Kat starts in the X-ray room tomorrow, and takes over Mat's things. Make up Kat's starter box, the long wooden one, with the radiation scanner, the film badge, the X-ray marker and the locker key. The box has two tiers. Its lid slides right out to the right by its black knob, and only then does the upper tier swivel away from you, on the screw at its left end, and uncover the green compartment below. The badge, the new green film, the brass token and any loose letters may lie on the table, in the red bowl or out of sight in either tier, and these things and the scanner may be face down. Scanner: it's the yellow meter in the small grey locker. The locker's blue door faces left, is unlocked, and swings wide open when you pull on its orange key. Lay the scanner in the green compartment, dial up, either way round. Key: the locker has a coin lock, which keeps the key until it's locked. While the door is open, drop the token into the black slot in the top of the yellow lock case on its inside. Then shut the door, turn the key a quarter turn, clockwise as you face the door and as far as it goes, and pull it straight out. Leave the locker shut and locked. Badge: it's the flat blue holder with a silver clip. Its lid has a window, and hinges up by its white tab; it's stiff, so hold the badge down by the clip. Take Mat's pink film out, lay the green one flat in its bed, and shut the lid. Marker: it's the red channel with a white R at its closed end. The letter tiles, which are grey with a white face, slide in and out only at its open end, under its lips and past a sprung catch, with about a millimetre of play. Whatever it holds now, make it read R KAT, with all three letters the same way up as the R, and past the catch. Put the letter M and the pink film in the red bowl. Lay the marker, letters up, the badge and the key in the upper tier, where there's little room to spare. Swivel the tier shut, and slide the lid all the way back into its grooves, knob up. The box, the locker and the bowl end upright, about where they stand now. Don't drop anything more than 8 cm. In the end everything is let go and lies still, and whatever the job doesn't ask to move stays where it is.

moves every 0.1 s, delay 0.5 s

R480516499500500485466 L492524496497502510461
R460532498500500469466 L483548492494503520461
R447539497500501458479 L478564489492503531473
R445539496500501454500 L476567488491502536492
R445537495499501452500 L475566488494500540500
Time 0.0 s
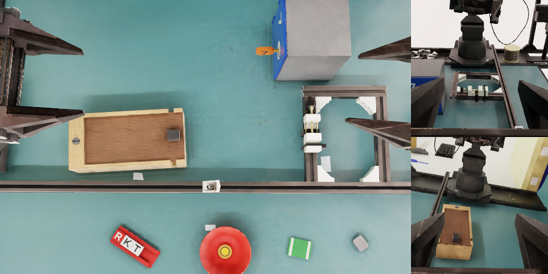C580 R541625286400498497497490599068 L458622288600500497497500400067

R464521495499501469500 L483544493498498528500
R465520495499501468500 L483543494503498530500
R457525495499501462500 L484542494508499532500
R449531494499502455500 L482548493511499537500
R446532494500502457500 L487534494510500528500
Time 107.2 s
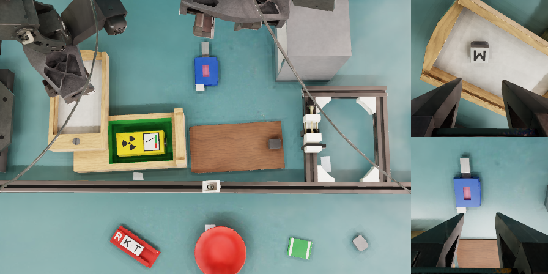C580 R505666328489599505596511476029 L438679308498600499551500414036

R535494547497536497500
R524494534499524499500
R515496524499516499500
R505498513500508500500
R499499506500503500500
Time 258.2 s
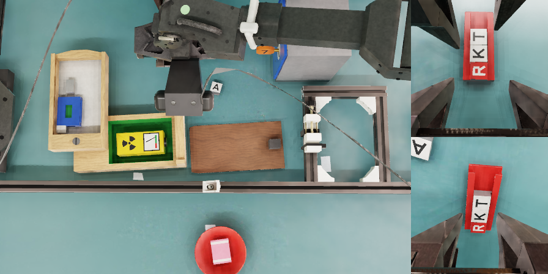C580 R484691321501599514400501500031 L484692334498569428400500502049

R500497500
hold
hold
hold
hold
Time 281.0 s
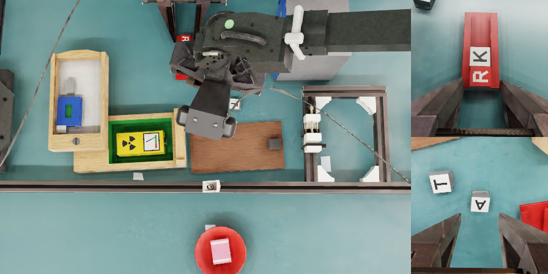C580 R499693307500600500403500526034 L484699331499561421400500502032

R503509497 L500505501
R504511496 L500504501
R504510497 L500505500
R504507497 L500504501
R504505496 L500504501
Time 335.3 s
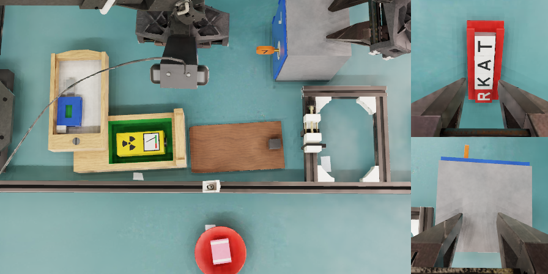C580 R542658322439579501500499600032 L485694325501600501400501504028

hold
hold
hold
hold
hold
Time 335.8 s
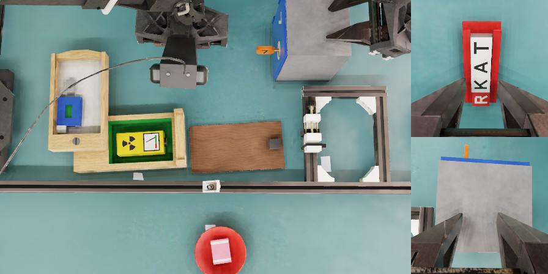C580 R542658322439579501500499600031 L484695326499600500400499505028

hold
L500502500
L500505500
L501507500
L500508500
L499506499
L499504499
L498502499500500501471
L498502499500500501471
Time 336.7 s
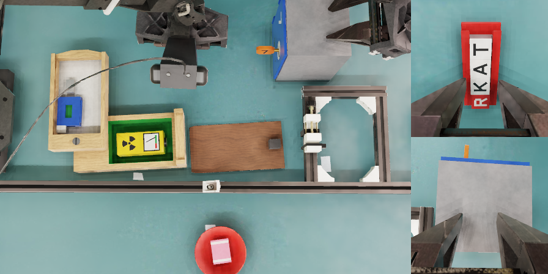C580 R542658322439579501500499600031 L484697326499600500400499505028

L499501499500500500483
L499501499500500500484
L498502499500500501484
L499501499
L499501499
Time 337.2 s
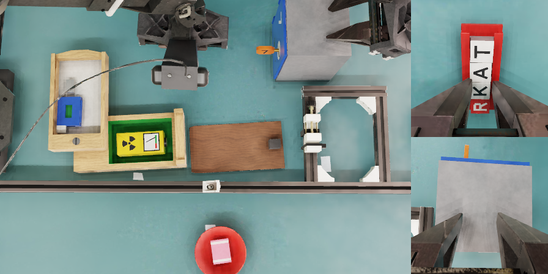C580 R542658322439579501500499600031 L484698326499600500400499505017

L498501499
L499502499
L499501499
L499501499
L499501499
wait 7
L499496499
L499491499
L495479496
L493465493500499497490
L481451484501498494490
L472444475502498492490
L460452466501498491490
L453462460501498491490
L449476459500497490490
L448485458500498491490
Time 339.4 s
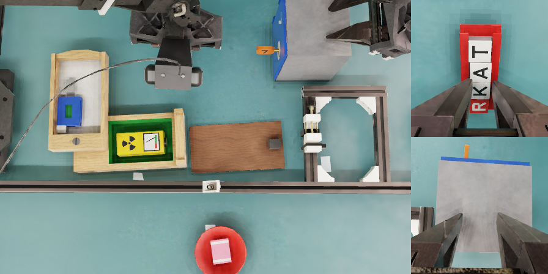C580 R542658322439579501500499600031 L479691324497600500400497504017

L450497460500498492490
L454505462499498493490
L468509473499499495490
L480510482499500496490
L492506491
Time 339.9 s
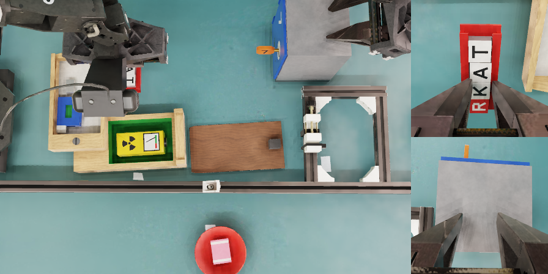C580 R542658322439579501500499600031 L457677308507600502400507500017

L499502495
L503500498
L504499498
L504499498
L504499498
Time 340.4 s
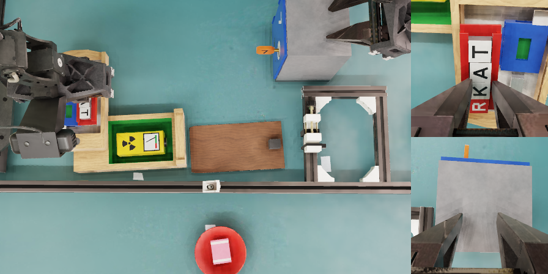C580 R542658322439579501500499600031 L442681297513599502401513498017

L503499498
L502499499
L503499500
L502499500
hold
L501504499
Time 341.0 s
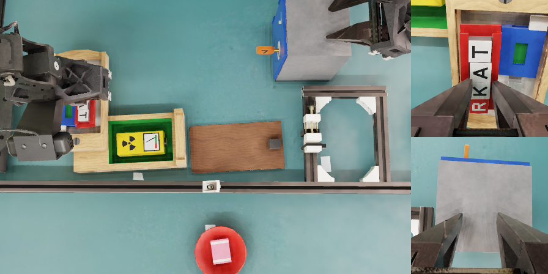C580 R542658322439579501500499600031 L442681297514599501401514498017

L501509498
L500513498
L499514499
L497512500
L496511500
L497512500
L495513500
L494514502501499503490
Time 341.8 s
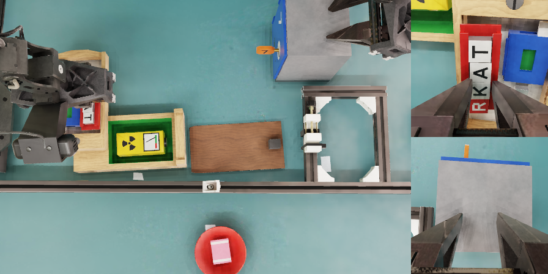C580 R542658322439579501500499600031 L444683296516599501401516498017

L492517502500498504490
L492516502500498505490
L490515503500497505490
L489516503500497506490
L489515503500497506490
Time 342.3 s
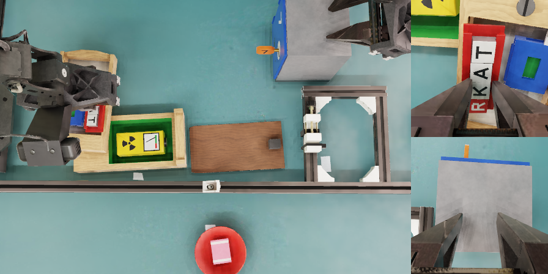C580 R542658322439579501500499600031 L446684296519598501402519500017

L488515502499497506490
L488515502499497506490
L489515503499497506490
L488516503499498506490
L489515502499498506490
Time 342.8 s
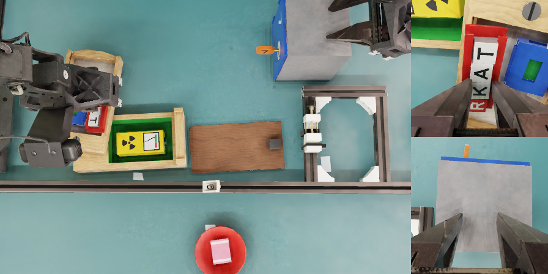C580 R542658322439579501500499600031 L447684296520598502402520500017

L488516503500497506490
L488515503499497506490
L487508503499497506490
L487500503499497506490
L485494503499497506490
L487487503500498505490
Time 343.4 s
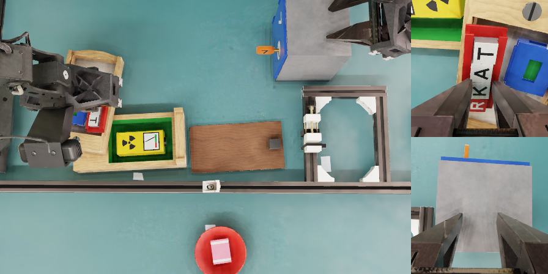C580 R542658322439579501500499600031 L447684296520598502402520501017

L494489502
L499493503
L501496503
L501497503
L502497503
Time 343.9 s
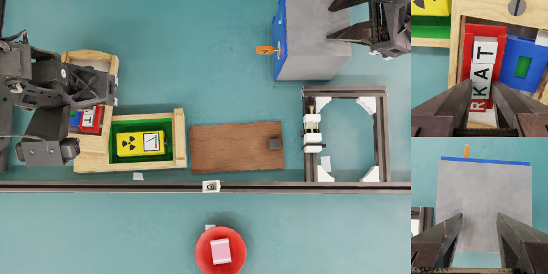C580 R542658322439579501500499600031 L443683295514599501401514498017

L502497503
L501498502
L501499501
hold
hold
hold
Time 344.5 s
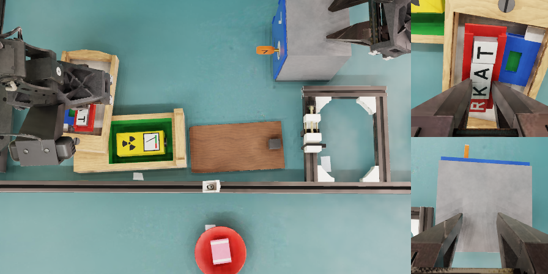C580 R542658322439579501500499600031 L443681296513599501401513498017

hold
L501504500501502500490
L501508499503504501490
L502511499502504501490
L502512497501503501490
L500510497
L500510497
L501510497
L500508497
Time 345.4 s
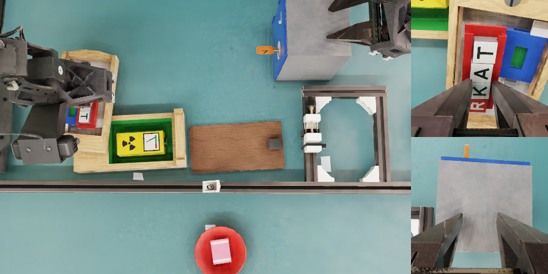C580 R542658322439579501500499600031 L444682297514599504401514499017

L498508496
L498508497
L497507496
L496506497
L496505497
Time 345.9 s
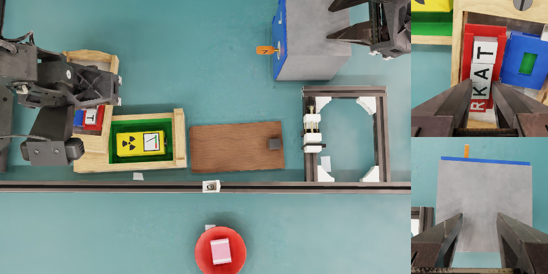C580 R542658322439579501500499600031 L445685297514599504401514500017

L496505497
L496505497
L496505497
L495505498
L496503498
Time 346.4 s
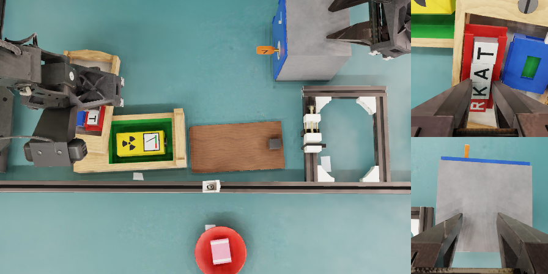C580 R542658322439579501500499600031 L446686297515599504401515500017

L498501499
hold
hold
hold
L498500500500500501514
L499500500
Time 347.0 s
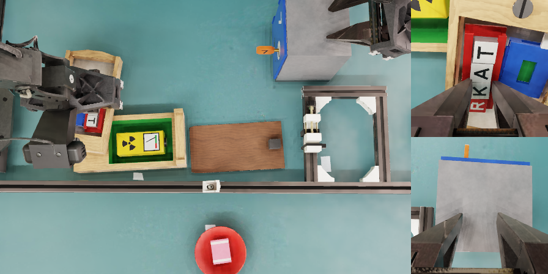C580 R542658322439579501500499600031 L445687296514599504401514501017

hold
L500500500500500500492
L500500500500500500491
L500500500500500500494
hold
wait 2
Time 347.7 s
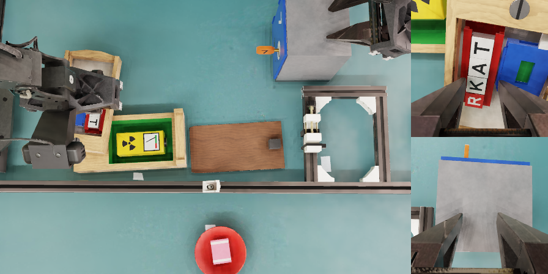C580 R542658322439579501500499600031 L445687296513599504401513501026

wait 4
L499492500
L498484500
L509480504496493501500
L521480509492486503500
L538486517483471508500
L548492522475460513500
L552495524471455515500
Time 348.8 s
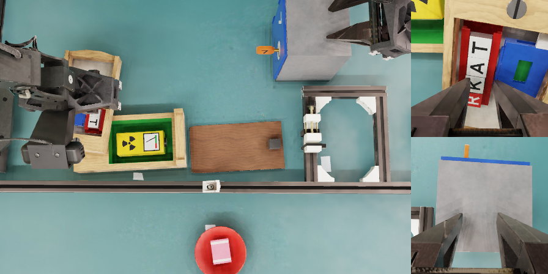C580 R542658322439579501500499600031 L443686296512599504401512501021

L551495523469454515500
L549494521467456514522
L547493520466457514522
L547491520464459513514
L548490521463460512500
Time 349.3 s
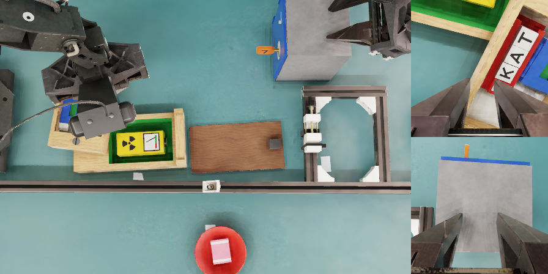C580 R542658322439579501500499600031 L457682301499598479410490459021

L550489523461461510500
L552488524459462508500
L555487526456464505500
L557485529455466502500
L559484531459470498500
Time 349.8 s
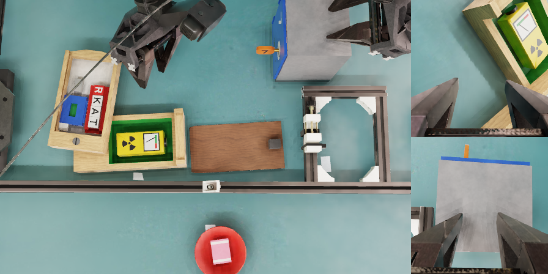C580 R542658322439579501500499600031 L476683308505575433460440430042

L558483532462474495500
L545482526474482494500
L531483521484488493500
L517484514493494494500
L509487508498497495500
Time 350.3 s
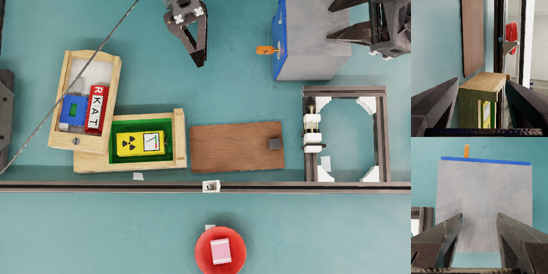C580 R542658322439579501500499600031 L499683317541525412503403474042

L504489505500499496500
L502490504501499496500
L502490504502499497500
L502490504502500497500
L502490503502500496500
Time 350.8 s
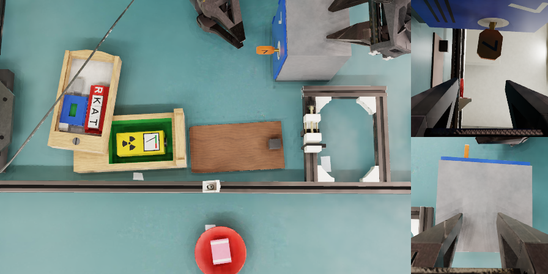C580 R542658322439579501500499600031 L511681324556501417503400501042

L502490503502500496500
L502490503501499497500
L501492502
L501492503
L501493502
L501493502
L500494501
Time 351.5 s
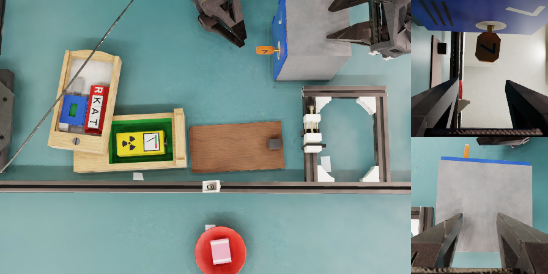C580 R542658322439579501500499600031 L511681324557500418502400501042

L500496501
L500498501
hold
hold
hold
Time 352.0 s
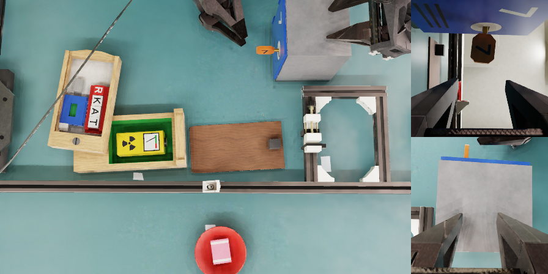C580 R542658322439579501500499600031 L512680324557500418501400501042

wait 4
R500507500 L507501497
R500513500 L514501494
R501513500 L513502492500499500500
R501513499 L511506487
R501512498499499499500 L509508483
R501509498 L507507486
R501508498 L506508486
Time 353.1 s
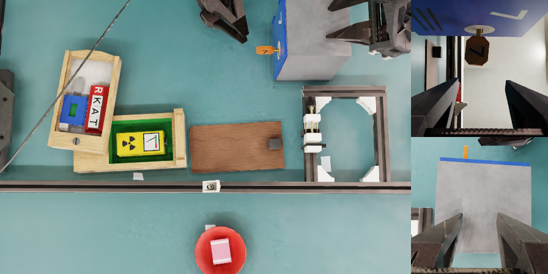C580 R542659322438578502500498600031 L513678326558500419499400500042

R502508499 L505507487
R502509499 L505508487
R502508499 L504507489
R502509499 L504508488
R502511499 L505507488
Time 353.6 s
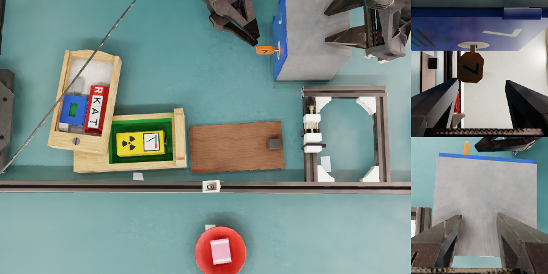C580 R542662322438579501499498600031 L517677322559500419498400499043

R502510499 L504508489
R503509498 L502508490
R504508498 L501507492
R504508498 L501508493
R504508498 L500508494
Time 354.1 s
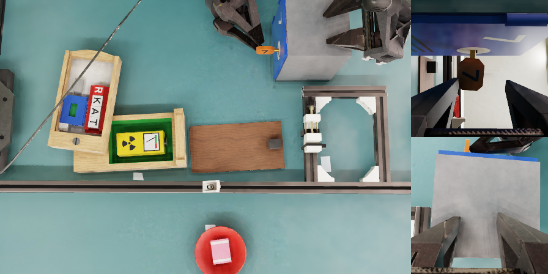C580 R542664322437578501499498600031 L519677320559500419498400499043

R504508498 L500508494
R504508498 L500507495
R504509498499500497500 L500506496
R504509498 L499505498
R504509498 L500503499
R504508498 L499502500
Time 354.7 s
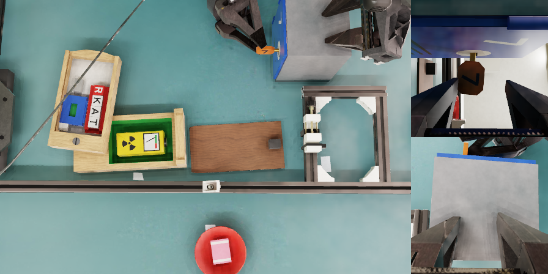C580 R541664322437578502500498600031 L519677319559500419499400499043

R504508498
R504508499
R504509498
R504508498 L500500499500501500460
R504508498 L500500500500500501460
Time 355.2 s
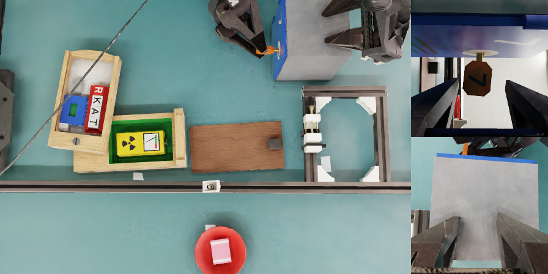C580 R541664322437578502500498600031 L519679318558500419500400500043

R504508498 L500500500500500501470
R504509498 L500500500500500500478
R504509498 L500499500500500500478
R504508498 L500500499500501500478
R505509499
R504508498
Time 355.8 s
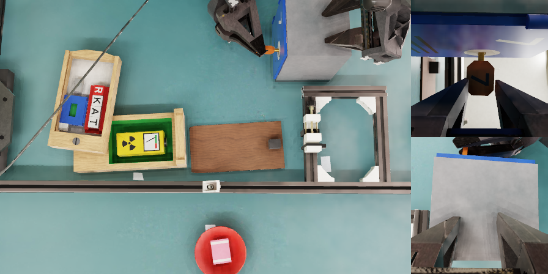C580 R541664323437578502500498600031 L519679318558500419500400500023

R504508498
R504508498
R504509498
R504509498
R504508498
R504508498
R504508499
R504510499 L502500500514499501490
R504512498 L503501500528500501490
R504512498 L503501500537499501490
R505512498 L502501500540499501490
R505512497499499497500 L503501500541498501490
R505512497498499497500 L503501500541498500490
R505512497498499497500 L502501501541498500490
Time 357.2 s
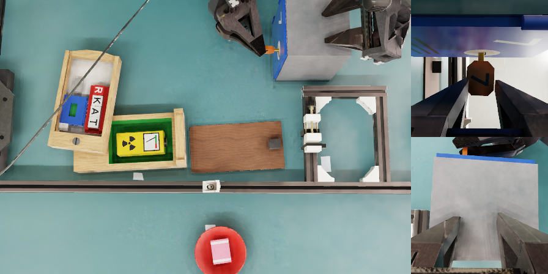C580 R541664323437577502501498600031 L519679318557511418500401487023

R505512497498499497500 L503500501541499500490
R505512497498499497500 L502502501541499500490
R505512497498499496500 L503501501541499499490
R506512497498499496500 L502501501541498499490
R505511497499499497500 L501502502541498499490
